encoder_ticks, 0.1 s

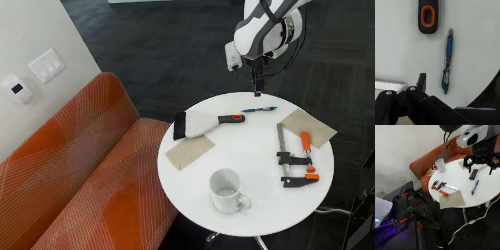R joints 12 43 -24 -107 32 145 116, 621 -129 113, 3 2 -100, 50 -87 0, 88. Camera 365 530 707, 49 -49 -72, -83 -52 -20
2186,2538,1771,831,2413,3701,3370,88

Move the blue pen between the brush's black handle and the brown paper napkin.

2209,2522,1750,807,2391,3686,3395,88
